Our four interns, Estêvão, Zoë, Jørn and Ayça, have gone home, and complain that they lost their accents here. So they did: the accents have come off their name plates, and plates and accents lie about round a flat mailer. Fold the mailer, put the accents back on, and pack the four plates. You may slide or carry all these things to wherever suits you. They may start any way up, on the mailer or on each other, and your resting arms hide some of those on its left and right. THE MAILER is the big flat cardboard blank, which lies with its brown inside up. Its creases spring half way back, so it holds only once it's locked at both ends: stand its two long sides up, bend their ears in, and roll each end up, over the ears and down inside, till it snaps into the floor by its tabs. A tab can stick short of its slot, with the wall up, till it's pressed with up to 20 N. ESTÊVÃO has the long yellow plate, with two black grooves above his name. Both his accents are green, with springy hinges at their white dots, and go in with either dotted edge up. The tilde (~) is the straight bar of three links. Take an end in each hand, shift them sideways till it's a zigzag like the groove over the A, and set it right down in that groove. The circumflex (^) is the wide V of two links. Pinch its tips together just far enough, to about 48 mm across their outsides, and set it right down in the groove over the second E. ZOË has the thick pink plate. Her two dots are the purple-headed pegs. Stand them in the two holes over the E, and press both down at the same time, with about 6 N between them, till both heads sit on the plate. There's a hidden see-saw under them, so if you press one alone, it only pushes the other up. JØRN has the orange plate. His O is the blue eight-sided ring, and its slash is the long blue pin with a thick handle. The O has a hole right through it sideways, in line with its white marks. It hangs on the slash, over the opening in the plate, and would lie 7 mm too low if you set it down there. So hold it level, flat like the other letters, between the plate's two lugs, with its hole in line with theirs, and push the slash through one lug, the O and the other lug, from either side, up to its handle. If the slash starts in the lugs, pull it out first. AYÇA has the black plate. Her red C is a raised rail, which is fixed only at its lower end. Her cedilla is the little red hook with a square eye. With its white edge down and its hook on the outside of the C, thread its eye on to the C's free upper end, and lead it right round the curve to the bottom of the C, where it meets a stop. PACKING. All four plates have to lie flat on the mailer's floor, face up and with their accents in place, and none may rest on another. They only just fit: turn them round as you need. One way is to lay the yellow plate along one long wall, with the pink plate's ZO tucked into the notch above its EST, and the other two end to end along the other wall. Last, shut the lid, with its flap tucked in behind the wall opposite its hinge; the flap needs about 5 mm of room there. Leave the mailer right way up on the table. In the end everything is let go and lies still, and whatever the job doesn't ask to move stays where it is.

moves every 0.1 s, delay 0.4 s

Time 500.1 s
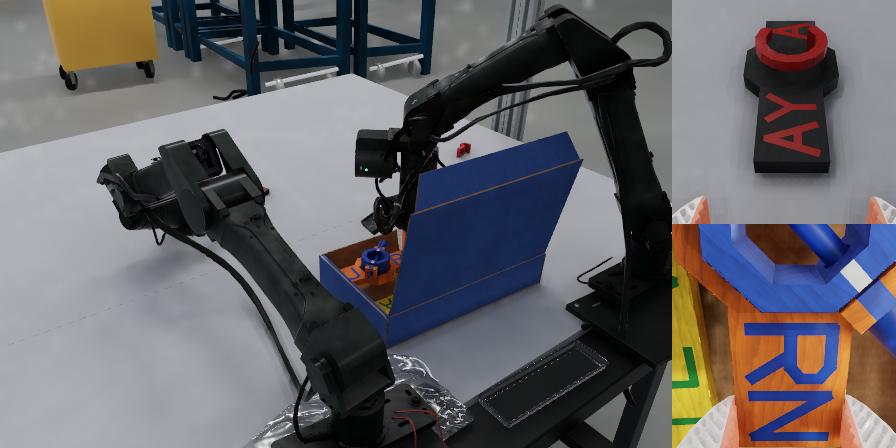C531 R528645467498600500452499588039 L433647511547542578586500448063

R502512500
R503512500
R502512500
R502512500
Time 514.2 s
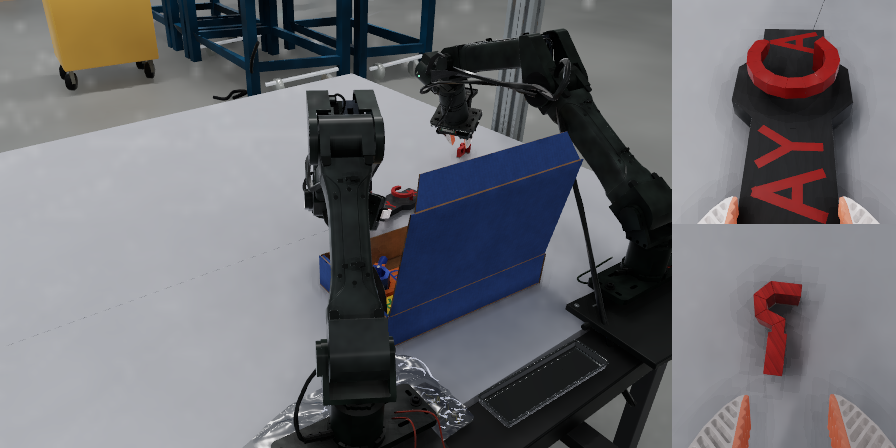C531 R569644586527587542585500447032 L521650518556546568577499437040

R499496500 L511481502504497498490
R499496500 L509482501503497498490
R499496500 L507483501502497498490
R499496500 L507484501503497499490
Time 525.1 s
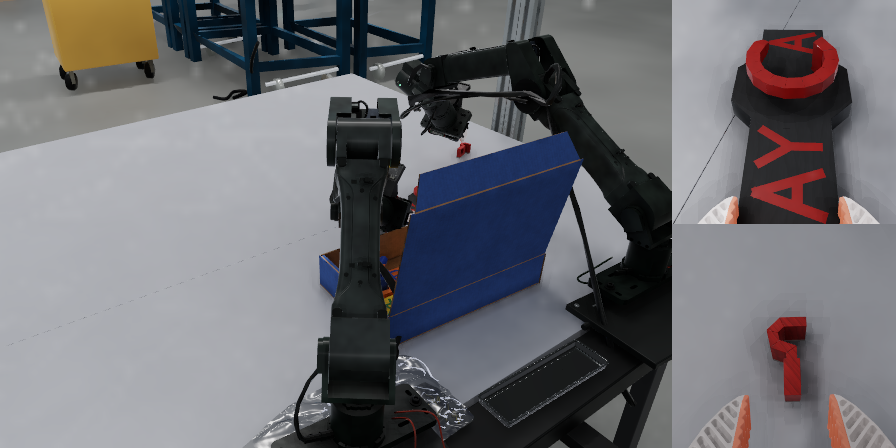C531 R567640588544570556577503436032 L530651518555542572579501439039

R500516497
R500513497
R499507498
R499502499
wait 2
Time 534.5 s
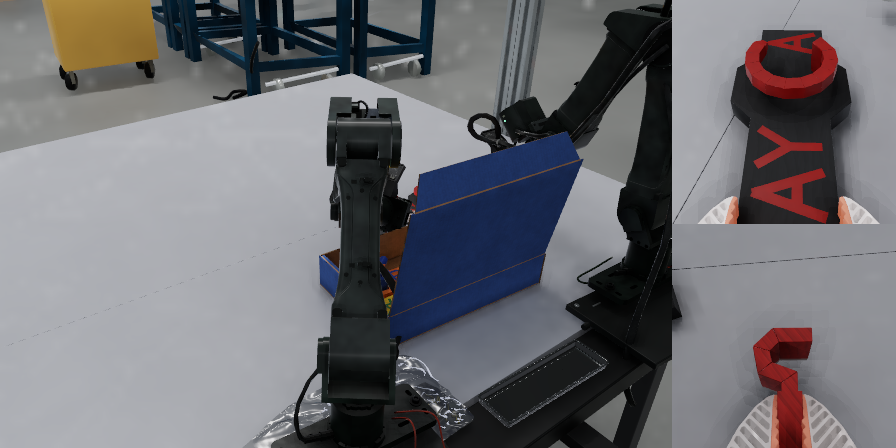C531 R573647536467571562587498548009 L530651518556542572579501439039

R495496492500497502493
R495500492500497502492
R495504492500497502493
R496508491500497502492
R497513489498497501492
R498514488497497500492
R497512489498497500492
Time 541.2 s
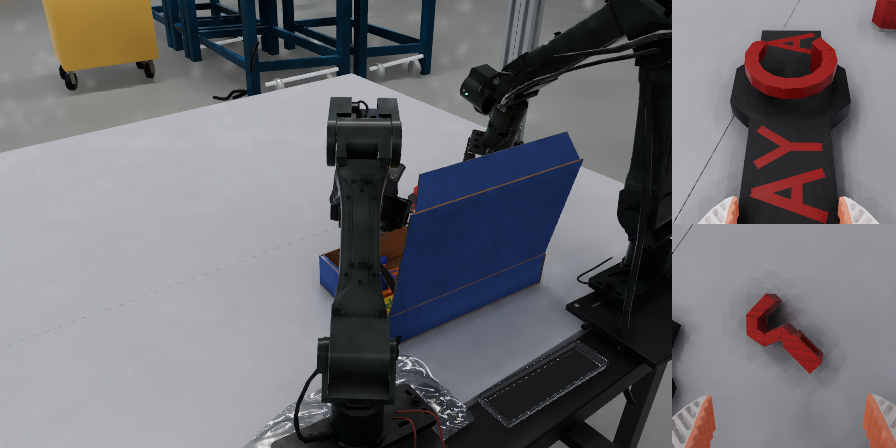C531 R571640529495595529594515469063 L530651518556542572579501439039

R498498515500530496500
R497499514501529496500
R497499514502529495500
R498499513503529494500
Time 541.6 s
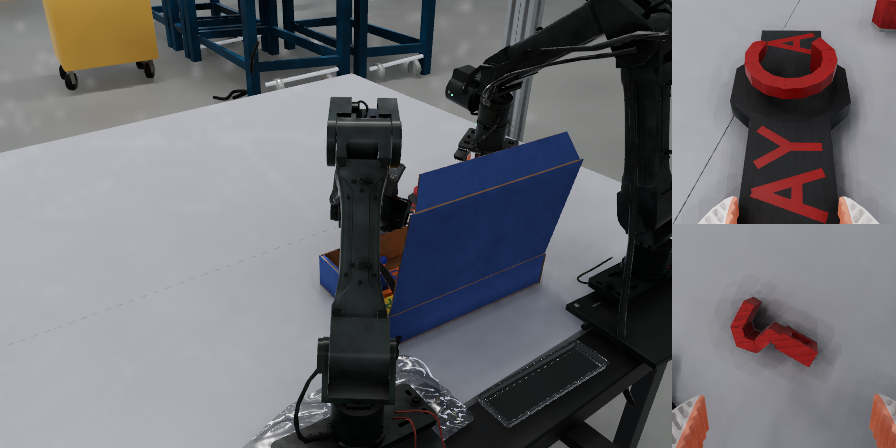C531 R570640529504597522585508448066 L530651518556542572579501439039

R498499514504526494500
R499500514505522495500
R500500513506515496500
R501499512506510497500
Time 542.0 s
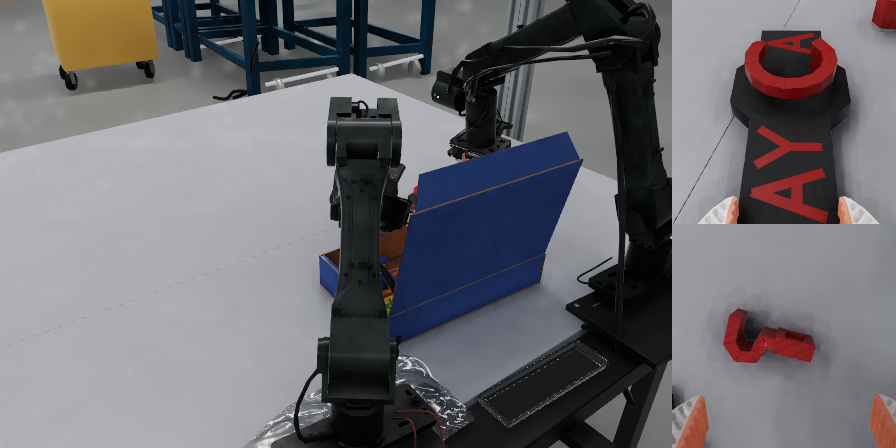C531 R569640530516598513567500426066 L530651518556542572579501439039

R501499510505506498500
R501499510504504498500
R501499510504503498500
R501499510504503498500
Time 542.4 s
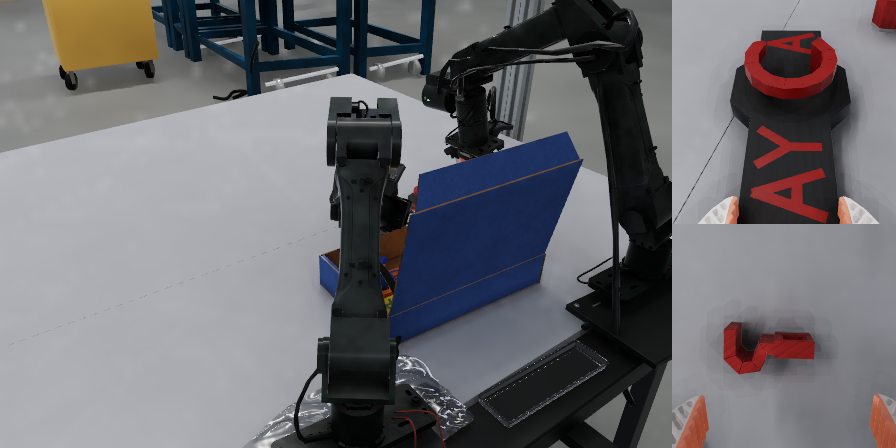C531 R568641531520597511555498417066 L530651518556542572579501439039

R502500510504502498500
R502500510504502498500
R502500510504502498500
R502499509504502497500
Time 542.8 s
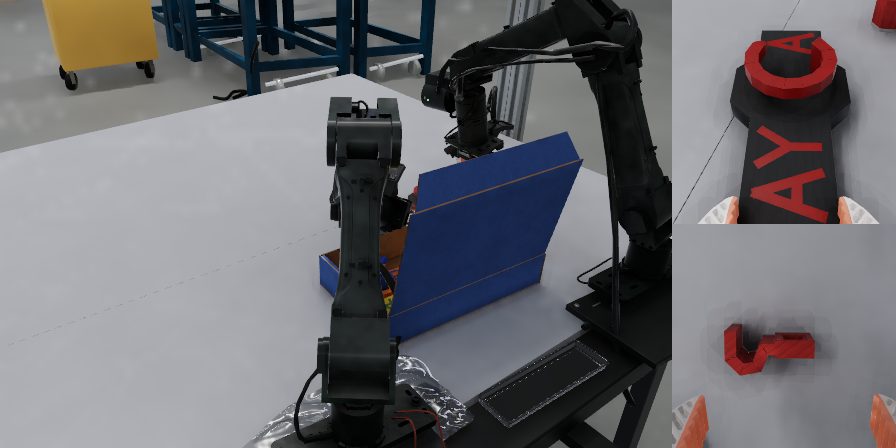C531 R568640531521597511553498415066 L530651518556542572579501439039

R502500509504502497500
R502500510504502498500
R502500510504502498500
R503501510504502498500
R504502511503503497500
R505506511503503497500
R505509513504503498500
R507512513504503498500
R508514512503503497500
R511517509501503496500
R512519509502503496500
R512514508502503496500
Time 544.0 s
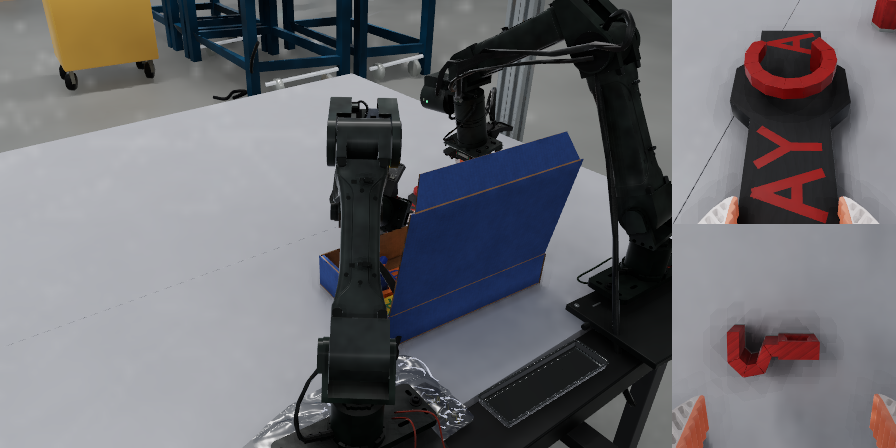C531 R567641532520597512553499415066 L530651518556542572579501439039

R514513508502503496500
R513513510502503496500
R514513510502503496500
R514514509502503496500
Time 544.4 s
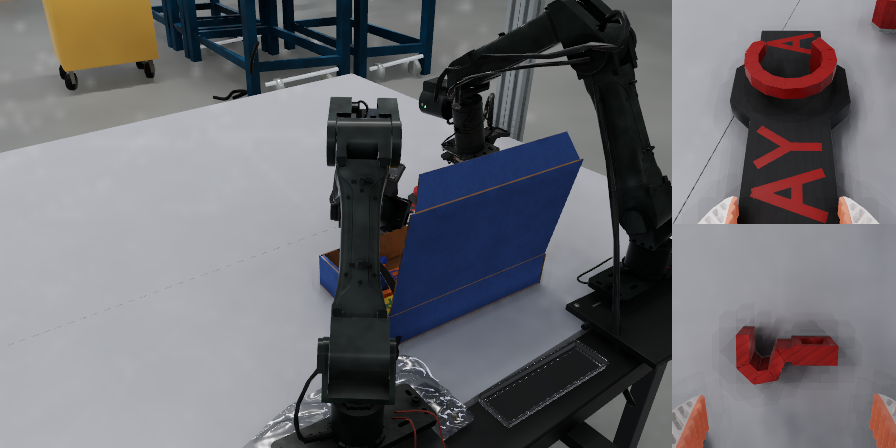C531 R567645532520597512553500415066 L530651518556542572579501439039

R514514509502502496500
R514514509502502496500
R514511509501502496500
R514508509501502496500
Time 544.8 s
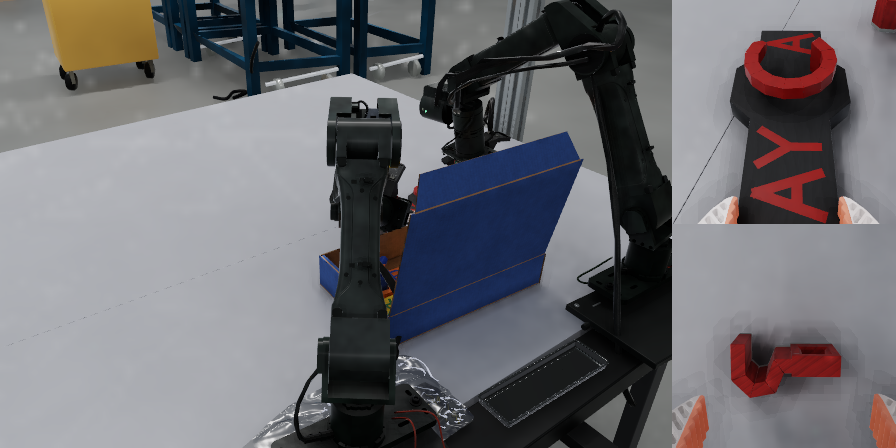C531 R567648533519597512552500415066 L530651518556542572579501439039

R512506509502502496500
R511506508502502496500
R511506508502502496500
R511506508502502496500
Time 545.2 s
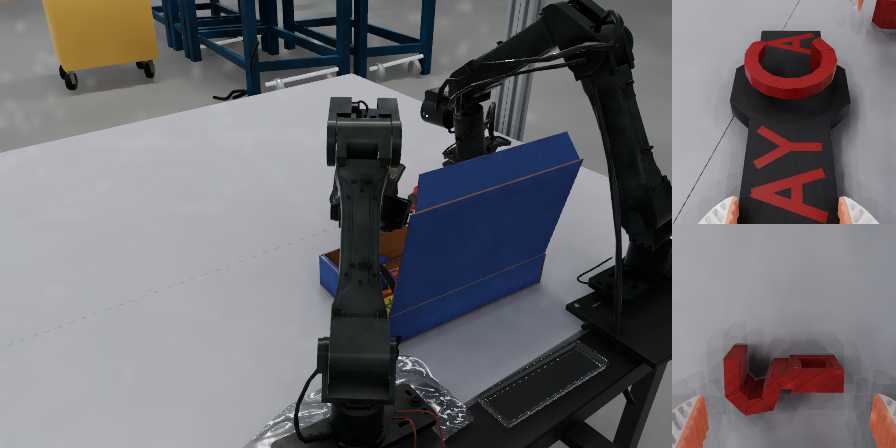C531 R568650533520597512552500414066 L530651518556542572579501439039

R511506508502502496500
R511506508502502496500
R510505507501501497500
R507502504
R503501502
hold
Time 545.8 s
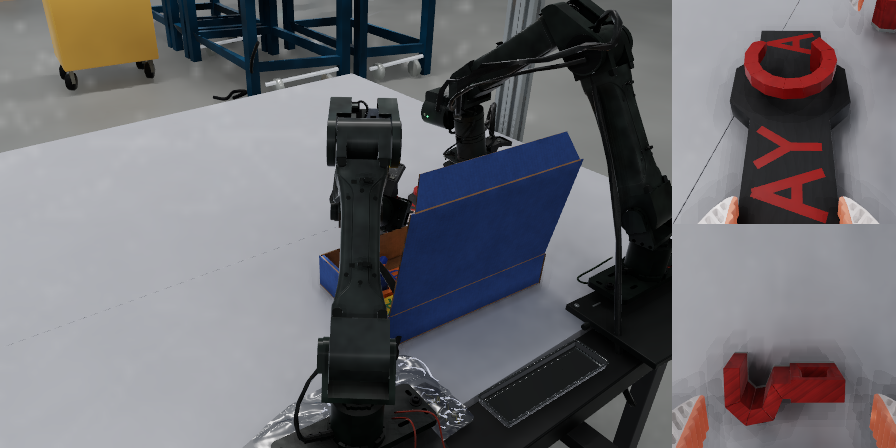C531 R569650534521597512551500414066 L530651518556542572579501439039

R501500501501500499492
R501501501501500499492
R500501501500500499484
R500501500500500500484
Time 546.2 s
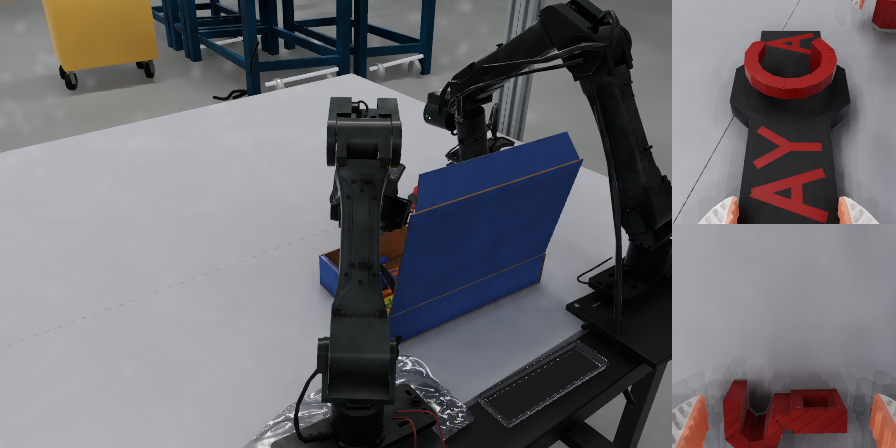C531 R571651535523597513550500414066 L530651518556542572579501439039

R500500501500500500484
R499499501500500500489
R499499501500500500491
R499499501500500500492
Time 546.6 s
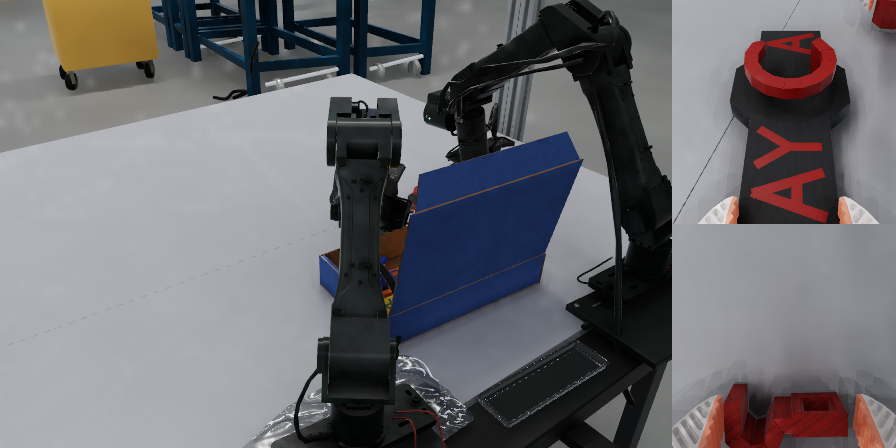C531 R571651535523596513550499414049 L530651518556542572579501439039

R499499501500500500492
hold
hold
R499499502
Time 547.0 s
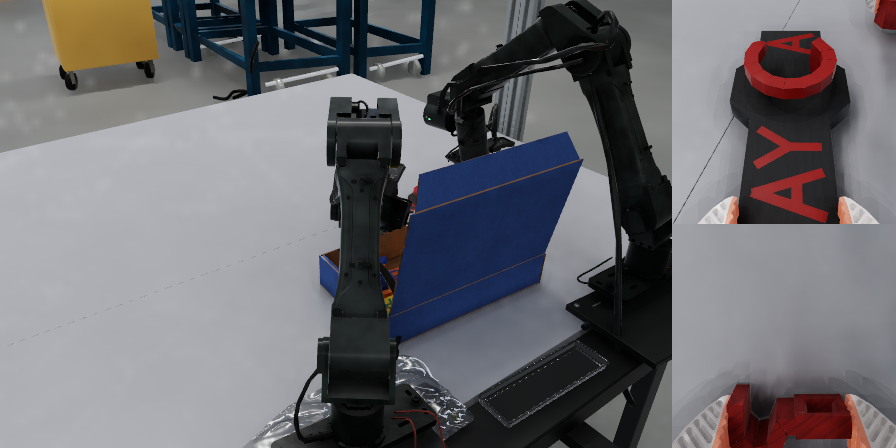C531 R571651535523596513550499414044 L530651518556542572579501439039

R499499502
R494486507503500503490
R490473512506500505490
R489464511506500505490
R489459508505499504490
R473452510505500505490
R456448514505501505490
R447458516505502506490
R447478510503502505490
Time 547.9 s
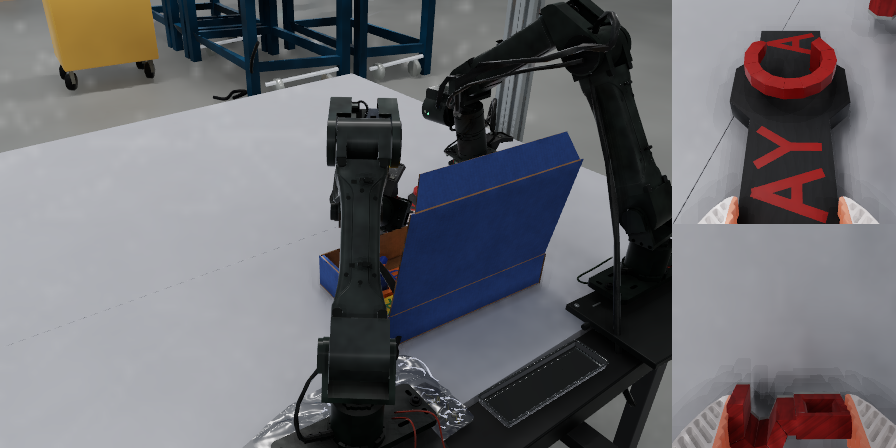C531 R570647536523596513550499414044 L530651518556542572579501439039

R456491505501503503490
R469494502501503503490
R475501500500503502490
R480506498
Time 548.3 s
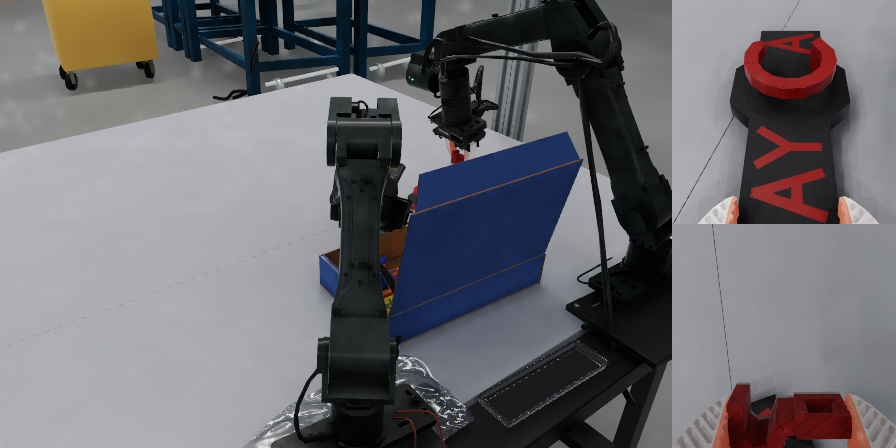C531 R557632542520596517551504414044 L530651518556542572579501439039

R480512497499502501490
R482511495498501500490
R484507495
R485504496
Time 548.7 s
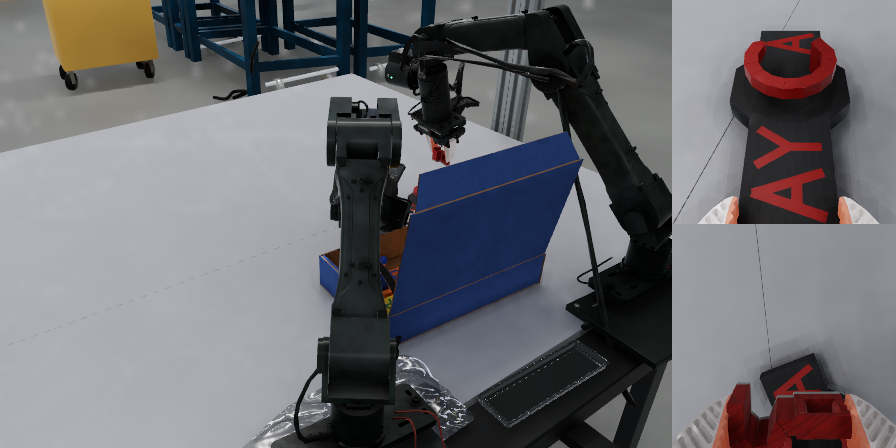C531 R550633544521596516549504413044 L530651518556542572579501439039

R486503496499501502490
R486503496
R486505495499501501490
R487504494
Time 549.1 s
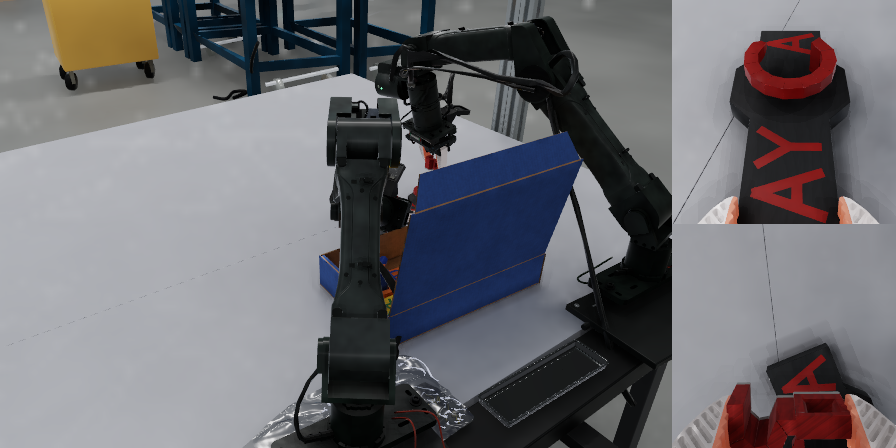C531 R547637544523596514548501412044 L530651518556542572579501439039

R488501494
R490499495
R491497495
R491498495
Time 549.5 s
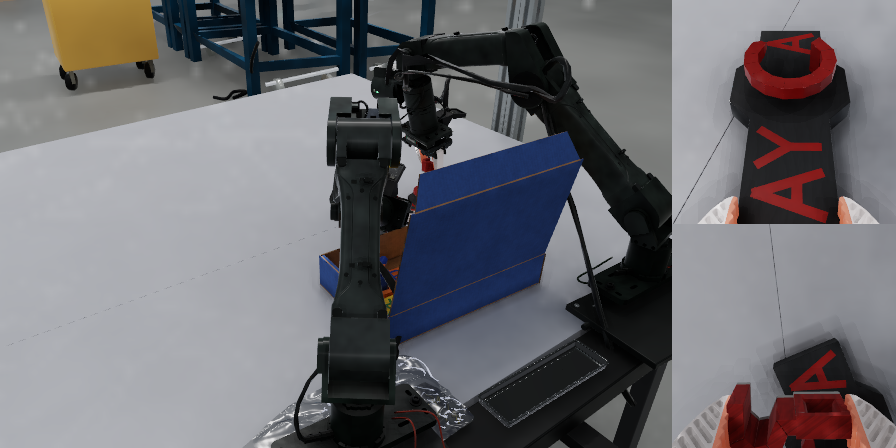C531 R546640544524596513548500412044 L530651518556542572579501439039

R492498495
R492498494
R492498494
R492498494
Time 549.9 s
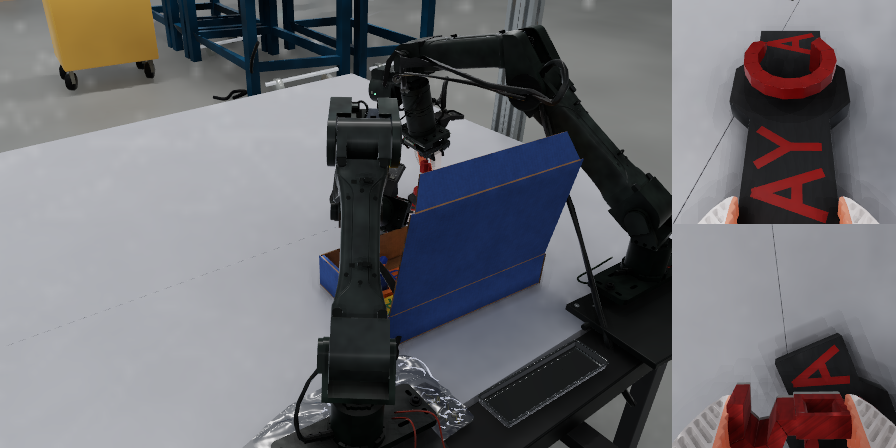C531 R545640544524596513548500412044 L530651518556542572579501439039

R492498494
R492498494
R492498494
R493498495
R495498497
R497498499
R497499499
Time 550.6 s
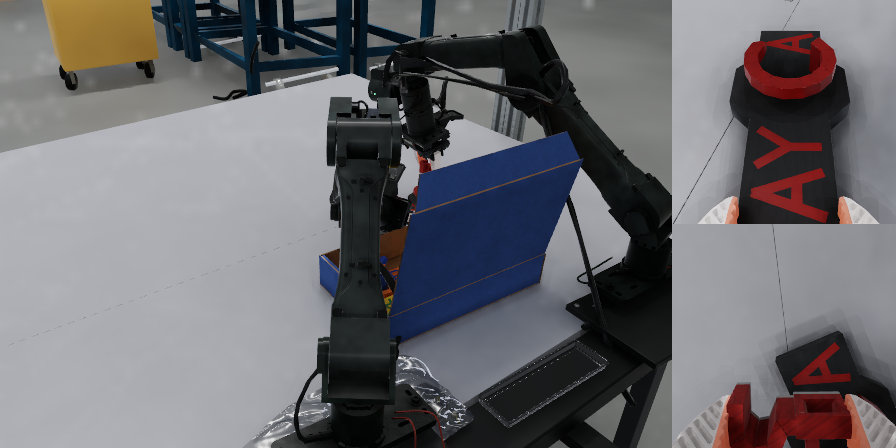C531 R545640544524596513547500412044 L530651518556542572579501439039

R497499498
R497499498
R497499498
R497499498
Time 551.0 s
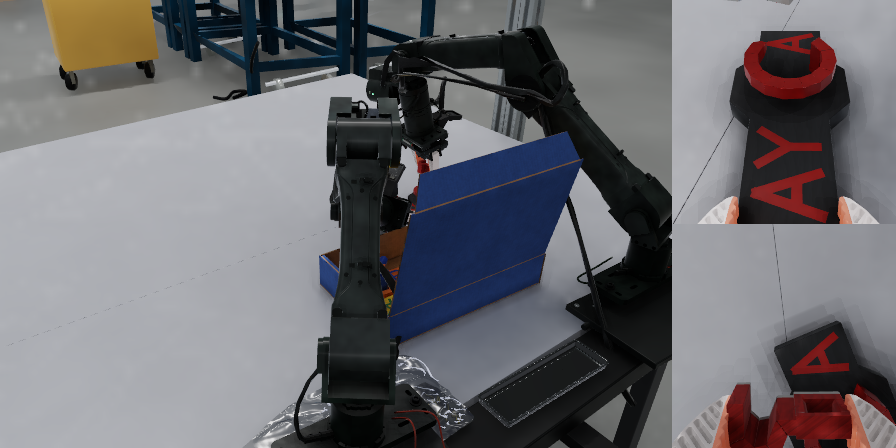C531 R544639543524596513547500412044 L530651518556542572579501439039

R497499498
R497499498
R497499498
R497499498
R498499499
R498499499
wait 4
R500502500
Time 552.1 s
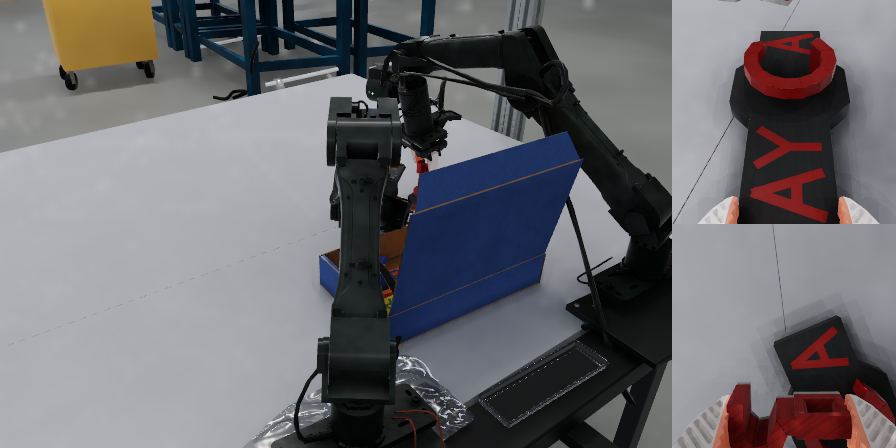C531 R543639543523597513547501412044 L530651518556542572579501439039

R500503500500501500490
R500507499
R500511498500503500490
R501515497499503499490
R502517496498503498490
R502515496499503498490
R502515497499503498490
R502514497499503499490
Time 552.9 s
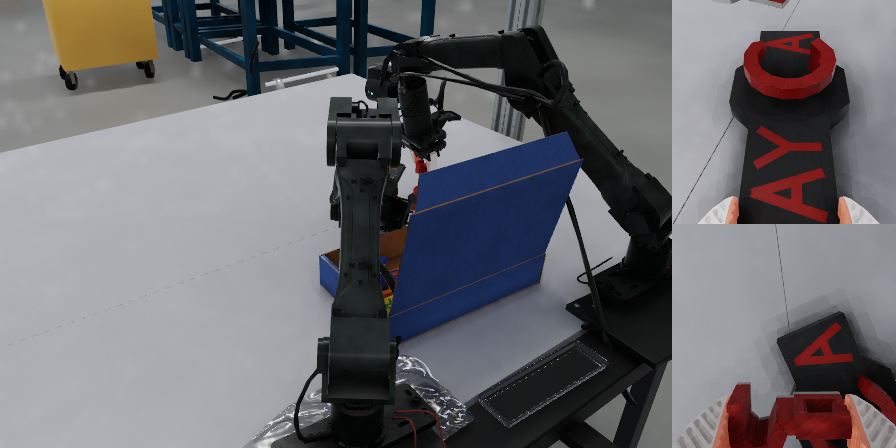C531 R543640543522597513546502411044 L530651518556542572579501439039

R503513497
R504513497
R504512497
R503511497499501498490
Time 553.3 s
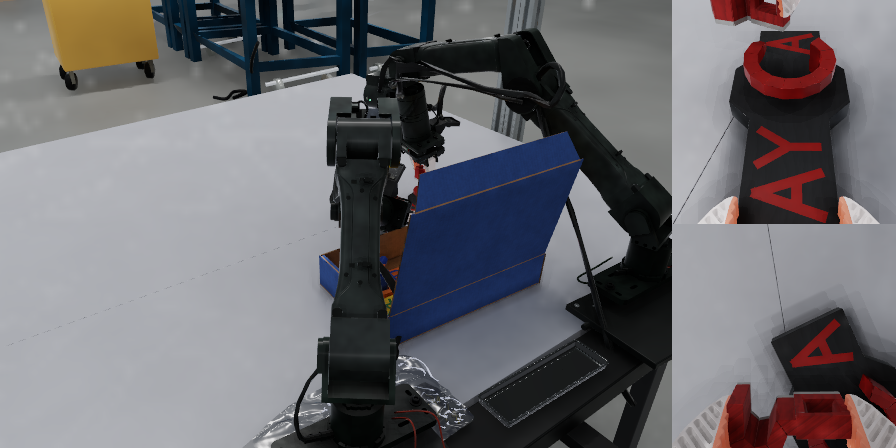C531 R542643542523597512543501410044 L530651518556542572579501439039

R503510497
R503509497
R503508498
R504507498
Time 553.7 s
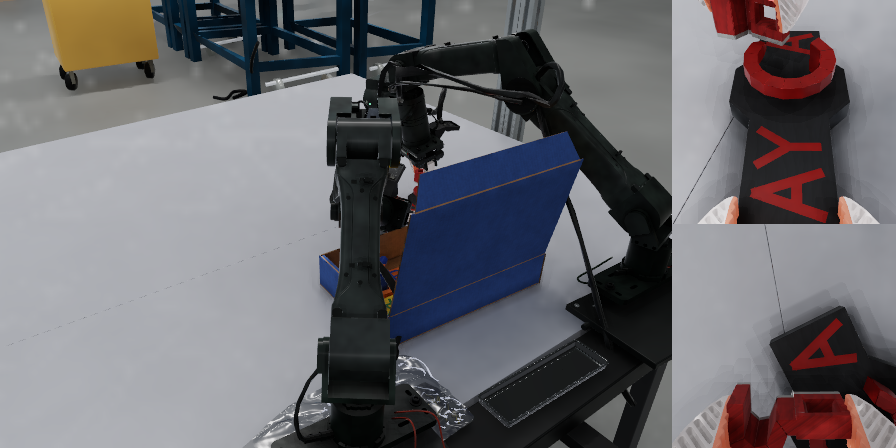C531 R542644542523597512542501409044 L530651518556542572579501439039

R504507498
R504506498
R503506498
R503506499
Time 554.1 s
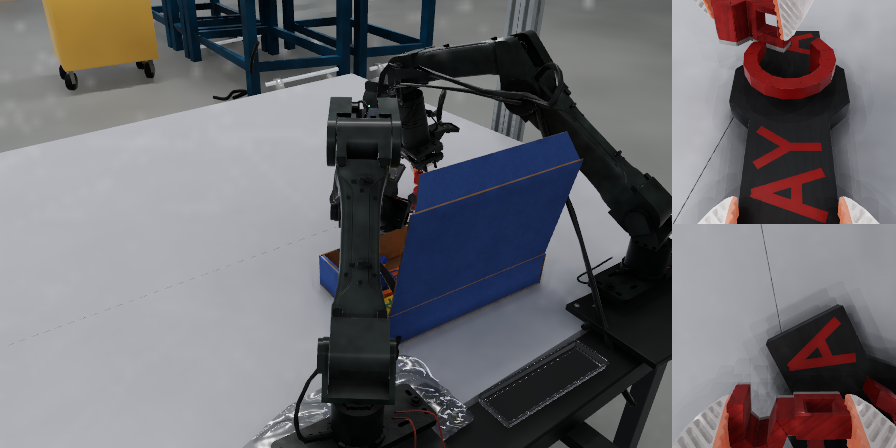C531 R542645542523597512542501409044 L530651518556542572579501439039

R503506499
R503506498
R503505499
R503505499
R503505499
R503505499
R503505499
R503505499
R505507498499501498490
R507509498
R507509498
R507508498
R503503500
R501500500
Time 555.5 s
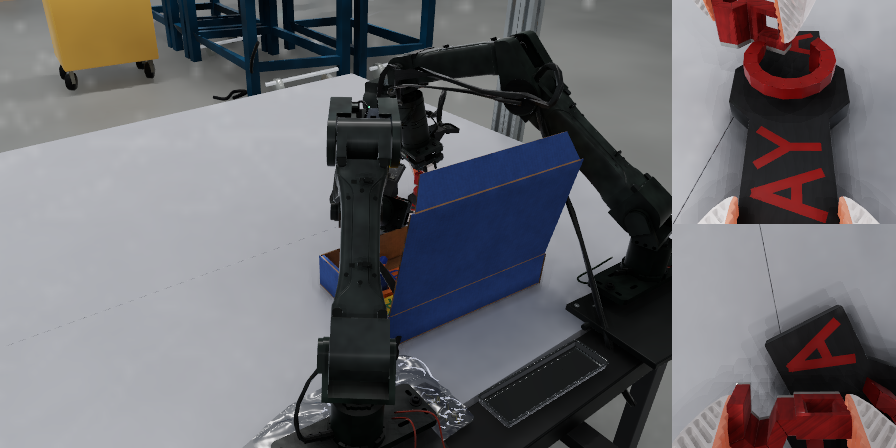C531 R542646542524597511541500409044 L530651518556542572579501439039

hold
hold
hold
hold
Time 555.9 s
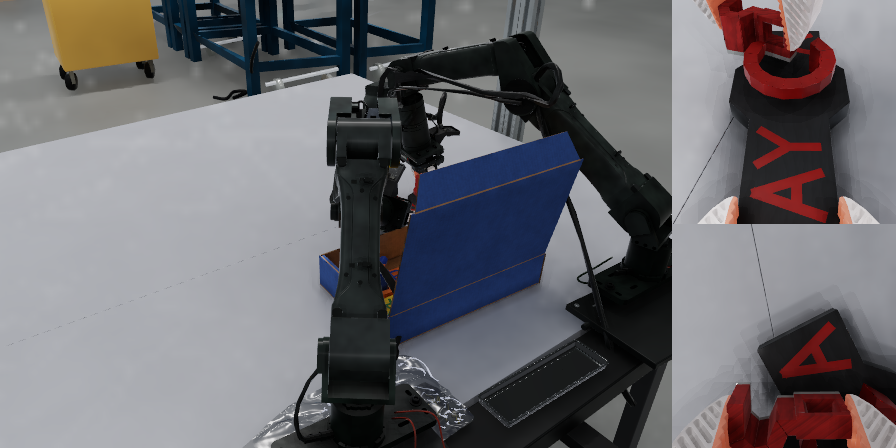C531 R543647541524596511541500409044 L530651518556542572579501439039

hold
hold
hold
hold
R499501501
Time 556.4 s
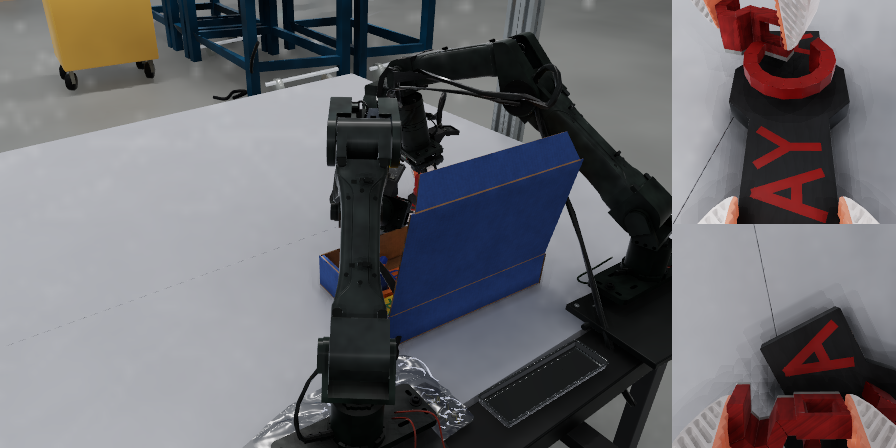C531 R542647542524596511541500409044 L530651518556542572579501439039

R498503500
R497504499
R497504499
R497502500
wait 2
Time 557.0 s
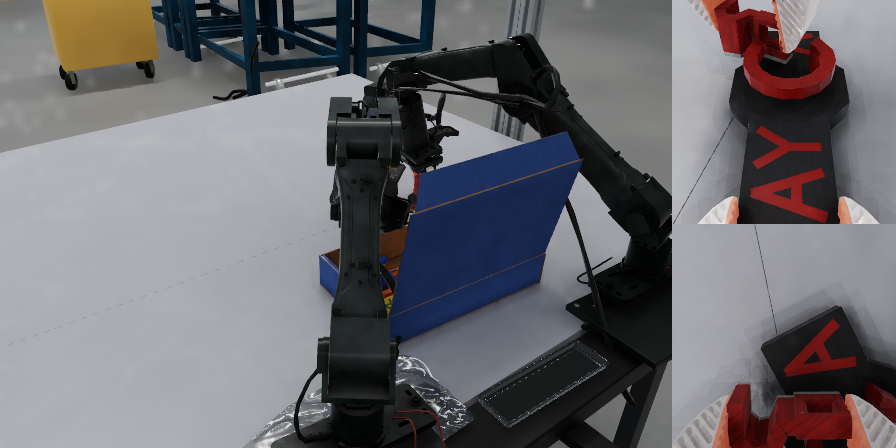C531 R542648541525596510541499409044 L530651518556542572579501439039

hold
hold
R498500500
R497500499
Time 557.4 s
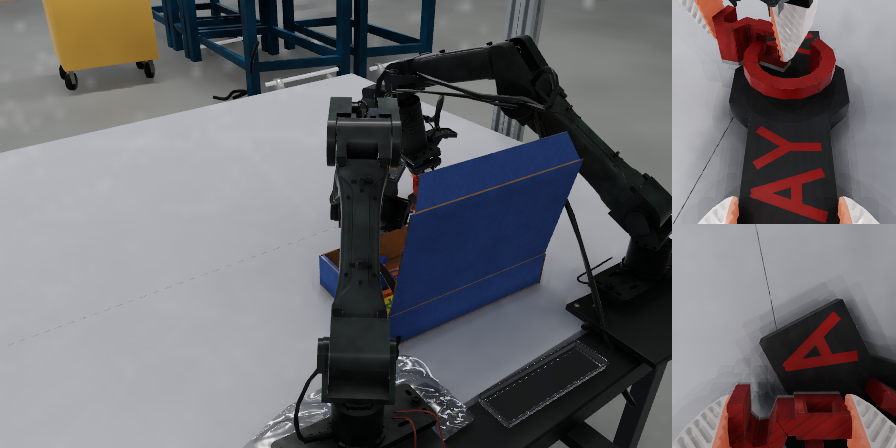C531 R541648541525596510541499409044 L530651518556542572579501439039

R496500498
R496500497
R496500497501499500490
R496500498
R496500497
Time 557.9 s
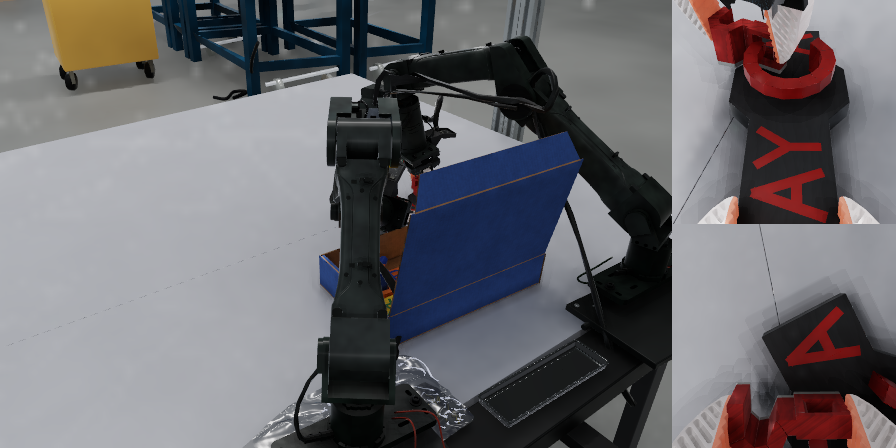C531 R540648541525596511541500409044 L530651518556542572579501439039

R495500496
R494500496
R495500497
R496500497
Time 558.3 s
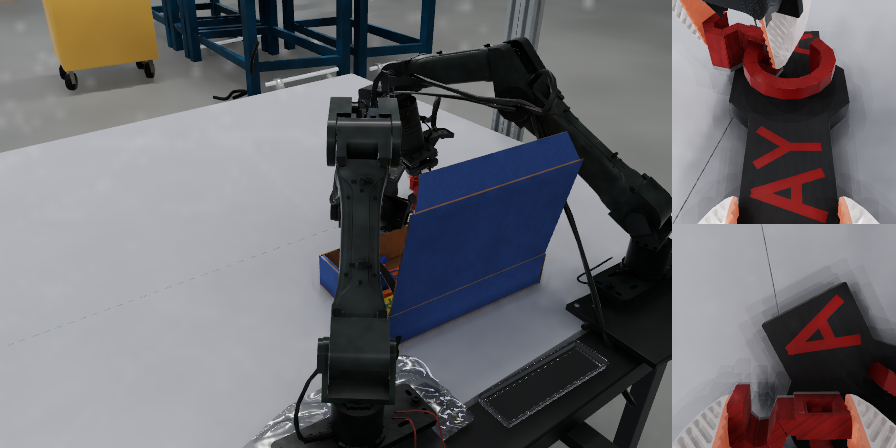C531 R540648540525596511541500409044 L530651518556542572579501439039

R496500497
R496500497
R496500497
R496500497
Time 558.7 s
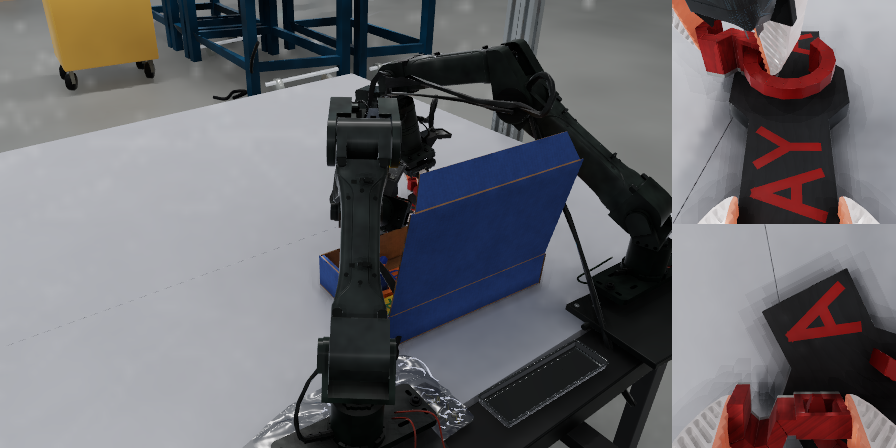C531 R538648540525596512542500409044 L530651518556542572579501439039

R496500497
R497500497
R497500497
R497500497
R497500497
R497500497
R497500497
R497500497
R493500494499493501506
R489501492499486501500
R490501489499479500500
R491500488498474501500
R491500486497472502500
R491500485496471502500
